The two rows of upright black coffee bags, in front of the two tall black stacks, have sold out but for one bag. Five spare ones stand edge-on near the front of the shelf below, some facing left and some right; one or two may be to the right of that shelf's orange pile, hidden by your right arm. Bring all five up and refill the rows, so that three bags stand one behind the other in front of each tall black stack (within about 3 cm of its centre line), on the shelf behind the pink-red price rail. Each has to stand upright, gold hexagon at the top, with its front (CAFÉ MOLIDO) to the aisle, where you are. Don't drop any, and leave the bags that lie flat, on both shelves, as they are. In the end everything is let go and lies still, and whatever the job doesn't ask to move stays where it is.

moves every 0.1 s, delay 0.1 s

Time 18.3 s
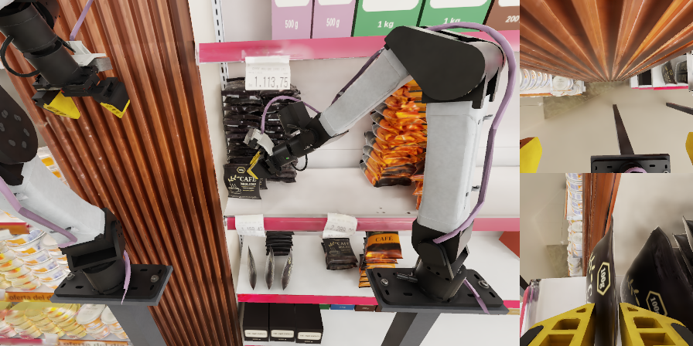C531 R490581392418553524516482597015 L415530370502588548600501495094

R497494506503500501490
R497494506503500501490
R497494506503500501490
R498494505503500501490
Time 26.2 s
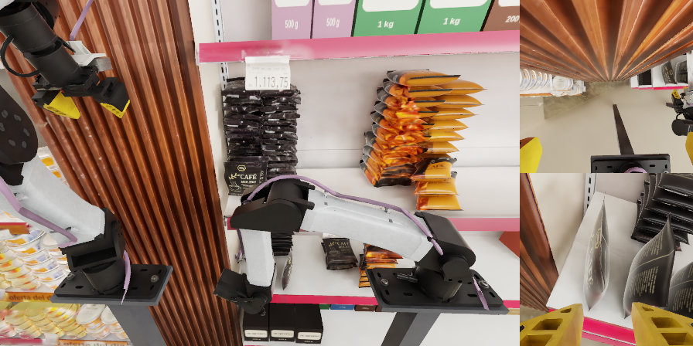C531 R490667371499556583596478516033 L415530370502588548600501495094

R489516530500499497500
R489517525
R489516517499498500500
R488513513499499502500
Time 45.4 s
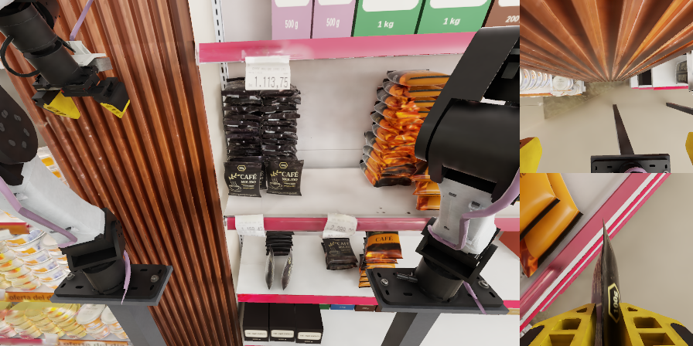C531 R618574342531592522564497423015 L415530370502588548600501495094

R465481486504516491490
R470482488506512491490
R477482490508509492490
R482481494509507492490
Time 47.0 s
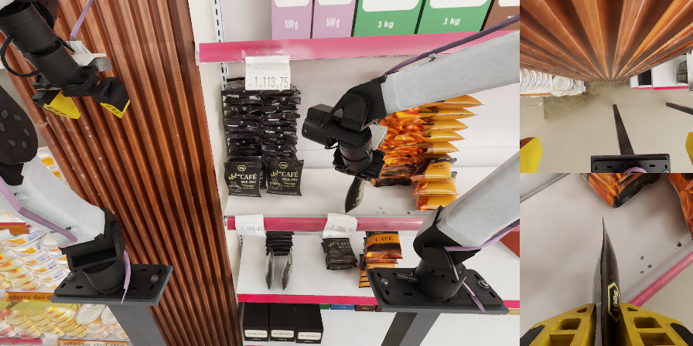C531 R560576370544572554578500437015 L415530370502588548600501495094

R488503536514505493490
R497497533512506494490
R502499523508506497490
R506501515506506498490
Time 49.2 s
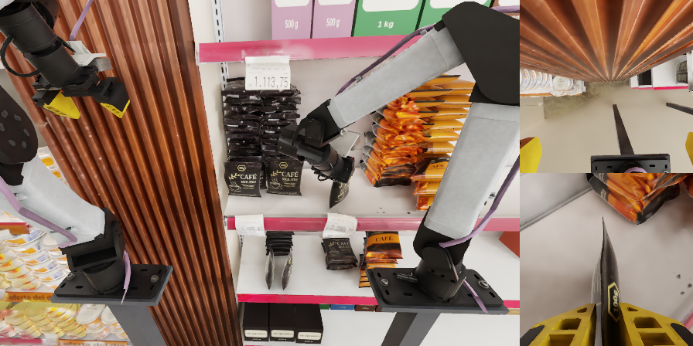C531 R556582382555562557573498431015 L415530370502588548600501495094

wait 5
R501497499
R501496499
R501496500
R500496500
R500496500
R499496500
R499496500
R499496501
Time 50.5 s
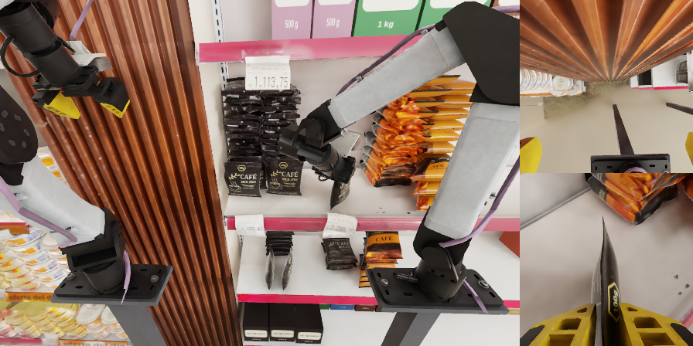C531 R556582382555562556573498431015 L415530370502588548600501495094

R499496501
R498496501
R498496502
R497496503
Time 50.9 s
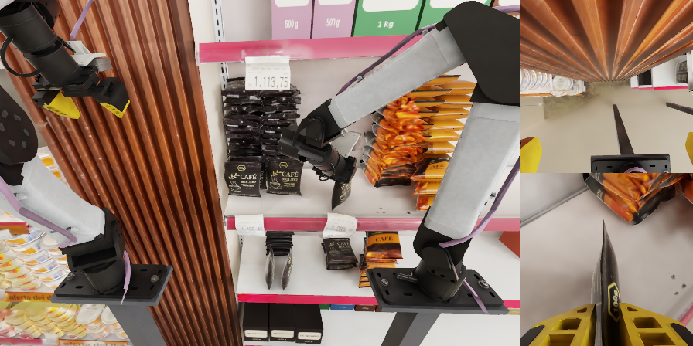C531 R557582381556562556573496431015 L415530370502588548600501495094

R497497503
R497497503
R497497503
R497497503
R498498502
R499499502
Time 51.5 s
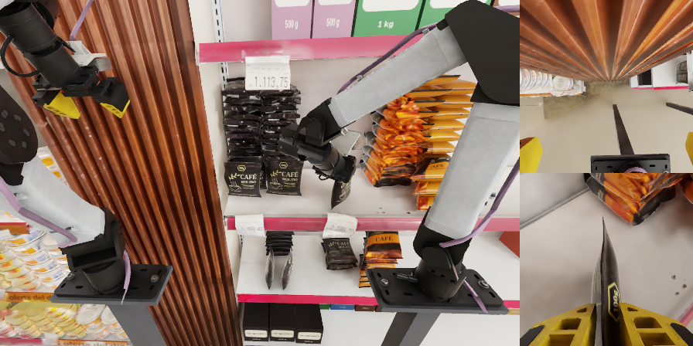C531 R556581382555562556573497431015 L415530370502588548600501495094

hold
hold
hold
hold
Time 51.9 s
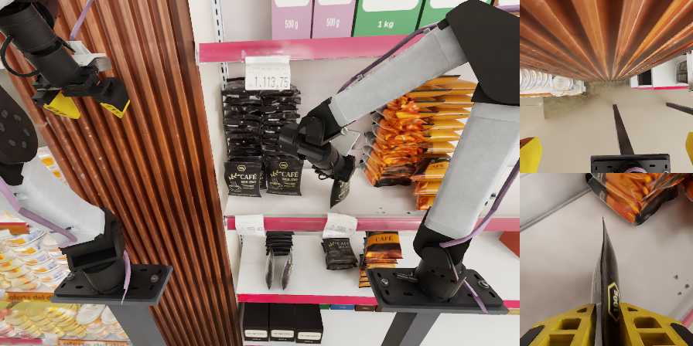C531 R556581382555562556573498431015 L415530370502588548600501495094

hold
hold
R500500500500500499514 L508503507503501503460
R501500499500500499512 L515505513507503505460
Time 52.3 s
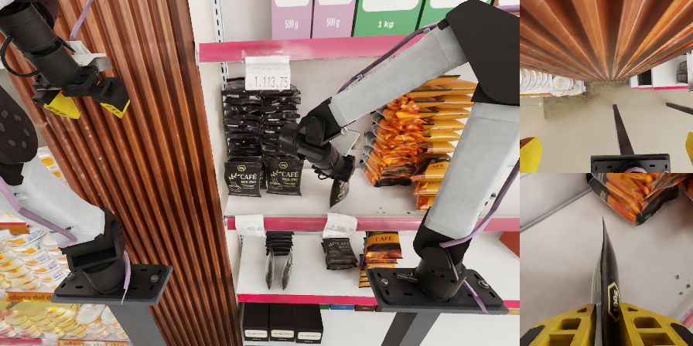C531 R556581382555562557573499431015 L415530370501588548600501495085

R498492497502497501510 L530511513508509505460
R495484495503494502500 L536514511509511504478
R491473490506490505500 L542515509509513503488
R487469485506486505500 L543516508509513502500
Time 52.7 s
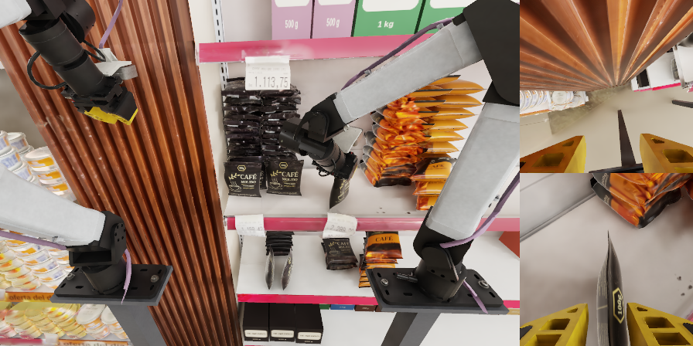C531 R555577382551562560574504433026 L427535371507586551597506477034

R484472476503479504500 L544515506510512501500
R482478469499474502500 L545515505511512500500
R496489463491470500500 L548515503511512499500
R509498461485468500500 L550514503512511498500
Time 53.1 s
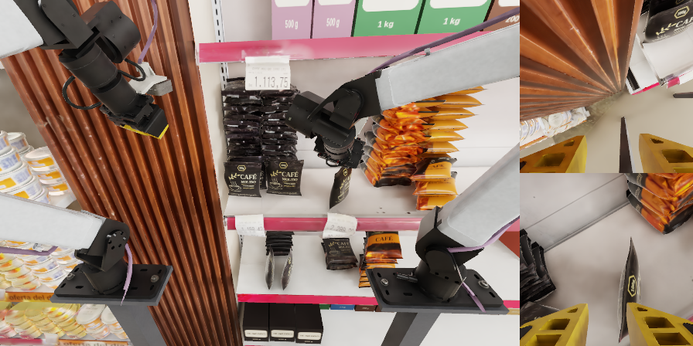C531 R549564376530559575585518451026 L444543368518583553589509455034

R531511466480474498500 L555513502513511497500
R544521472477479496500 L559513502514510495500
R545531477476484493500 L569515500514510495500
R539535478476485493500 L577516499514509494500
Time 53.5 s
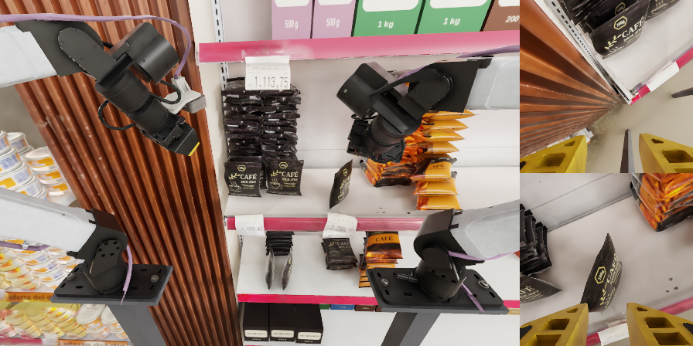C531 R562560367516566573592518464026 L462550363531578554576513437034

R529534479478485495500 L585516498514508493500
R526530480481486497500 L588514498515506491500
R521524481484486499500 L590507502515503488500
R518521483486487500500 L592500506516502486500
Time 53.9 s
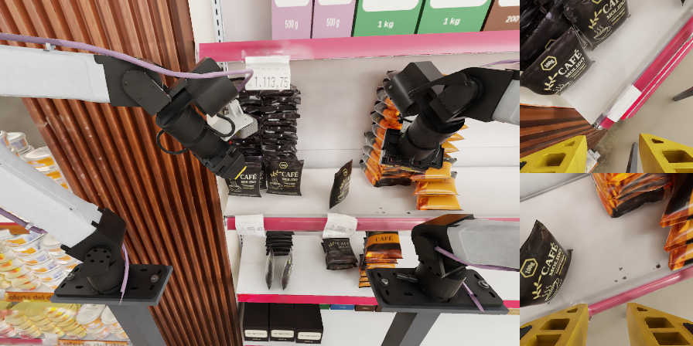C531 R579566361520576561592507462026 L488560358539574554564520426034

R516517486488487501500 L593497514515499484500
R515515488489488501500 L596491518514498481500
R516509492490488502500 L595488522514497478500
R516504497491488503500 L593489523513497478500
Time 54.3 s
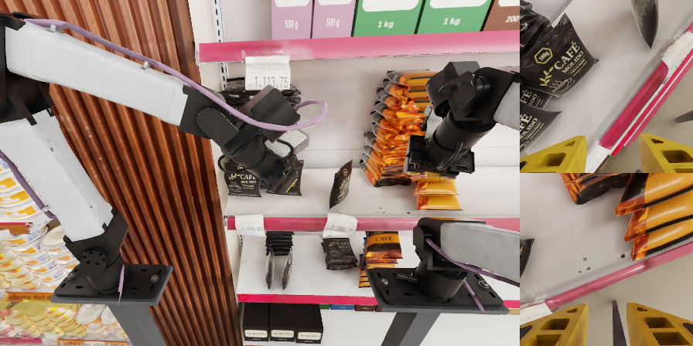C531 R590569355523582552592500460026 L515567359546566559562524425034

R522495503493493504500 L577496519510497482500
R527487509497498504500 L563502516507498487500
R516489511500496503500 L539497510505498490500
R503494511502494503500 L522492506504499493500
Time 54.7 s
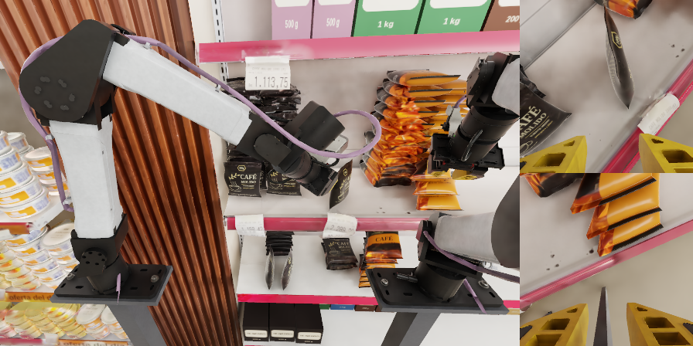C531 R602568352526587542589495455026 L537572363553556563566520427034

R493498511503492503500 L511488504504499494500
R493498510504493503500 L508489504504499496500
R493497510504494503500 L506490503503498497500
R493498510504495504500 L505491503503498497500
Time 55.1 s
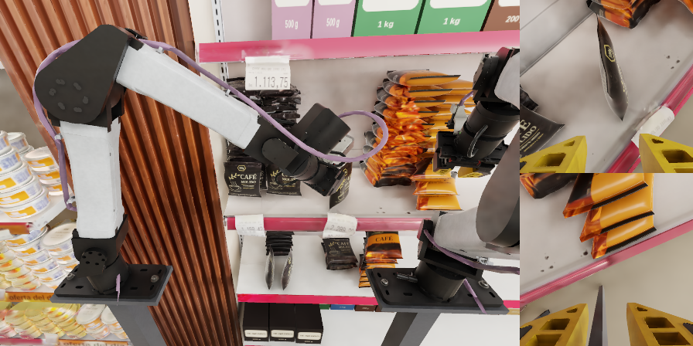C531 R603567353525587542590495457026 L540571364555554564566519428034

R495498509504496503500 L505493502503499498500
R497498507503498502500 L503497501
R499498505
R500499503 L501502500
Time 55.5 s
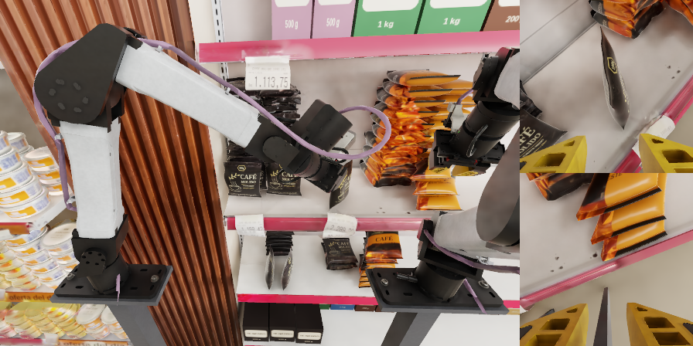C531 R601567354521587545592498460026 L541569365555551566568519429034

R501499502 L501503500
L500502500
hold
hold
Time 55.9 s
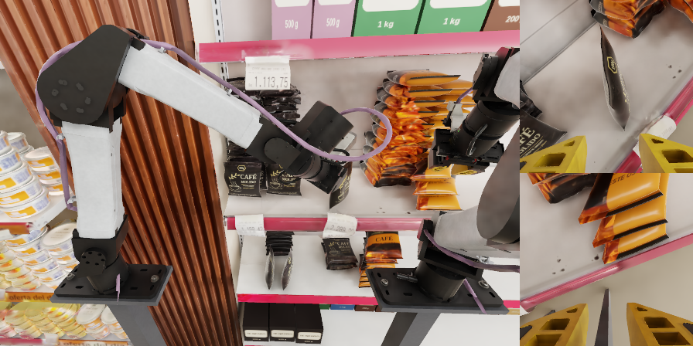C531 R601567355521587546592499460026 L541569365555551566568520429034

hold
L505506508499499503500
L510511516500498506500
L516516526500497507500
L516521533500495508500
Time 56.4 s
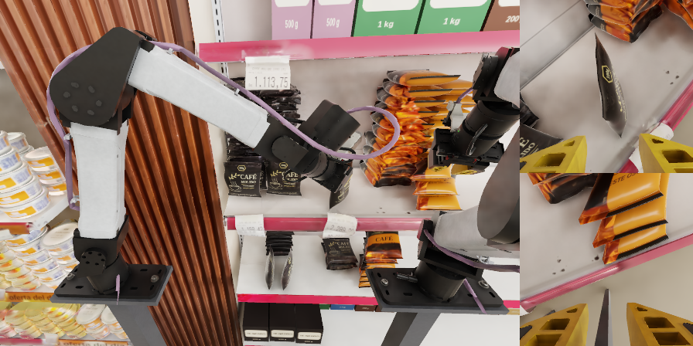C531 R601567355521587546592499461026 L546569366555551566567520429034

L517521539499494505500
L520518539499493502500
L517519533499494501500
L514521528498495501500
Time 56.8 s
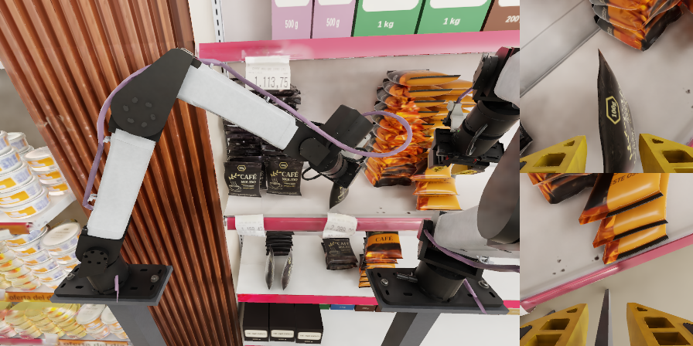C531 R601567355521587546592499460026 L554574377550551570571522433034

L507521521498496502500
L504520518498497503500
L499514512498498503500
L497510509499498502500
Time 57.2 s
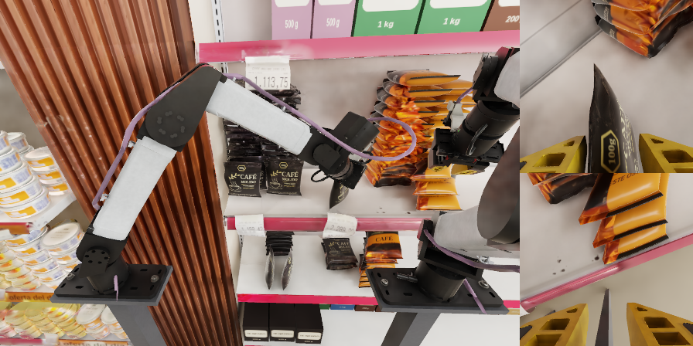C531 R601567355521587546592499460026 L559579382548552571573522435034

L495507506
L495507506
L495506506
L495506506
L495506505
L496506504
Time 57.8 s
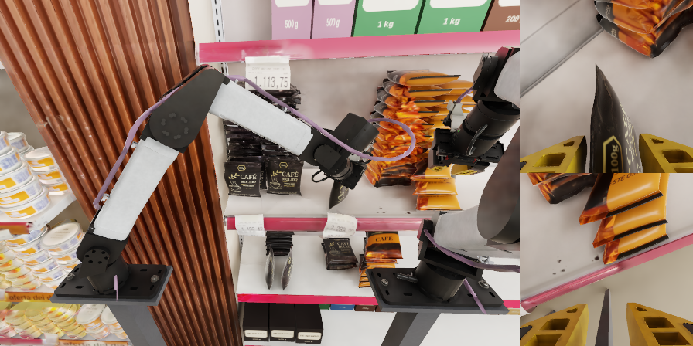C531 R601567355521587546592499460026 L559580384547552571573522436034

L497504501
L498503499
L499502499
hold
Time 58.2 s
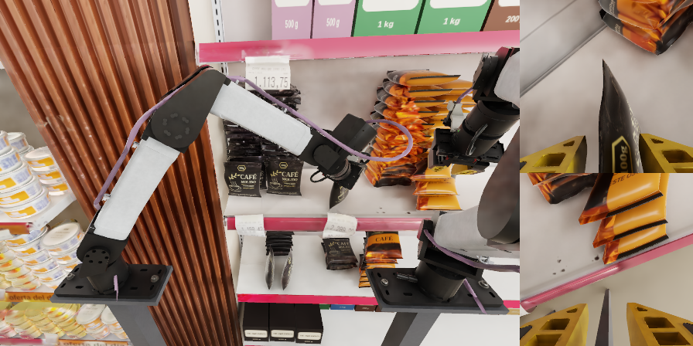C531 R601567355521587546592499460026 L558581385546553572573523436034

hold
L500501499499500500466
L500501499499500500466
L499494500501501502480
